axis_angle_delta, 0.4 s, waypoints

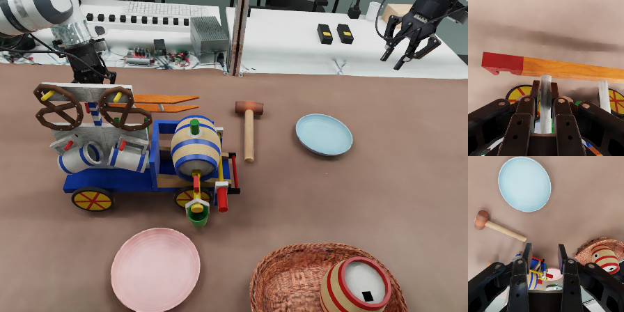R 557 -327 352, -16 30 -94, -87 -49 -1, 36. L 620 432 132, -32 -25 -91, 24 -95 18, 12. Camera -107 182 745, 65 -14 -75, -9 -99 10

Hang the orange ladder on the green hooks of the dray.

right position: 0.0 0.0 0.0; gripper: 3.6
left position: -0.7 0.7 -2.0; rotation: 0.05 0.97 0.22 4.4; gripper: 0.0
